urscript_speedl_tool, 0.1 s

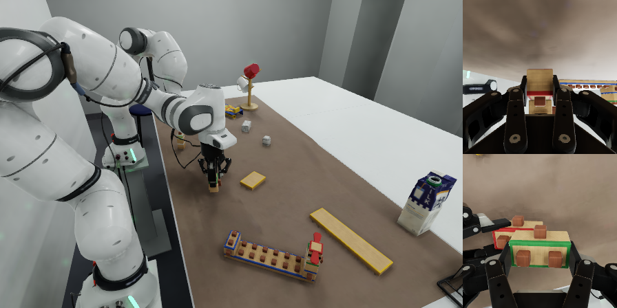R -68 561 722, 0 100 -2, 1 -2 -100, 64. L -68 602 773, 2 55 -84, 100 -3 0, 32. Camera 647, 0 53 85, 100 0 0

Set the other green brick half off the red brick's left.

speedl(in_tool([-0.002, 0.005, 0.000, 0.00, 0.00, 0.00]), a=5) # right
rq_move(184) # right
speedl(in_tool([-0.016, 0.002, -0.005, -0.01, -0.04, 0.03]), a=5) # left
rq_move(254) # left
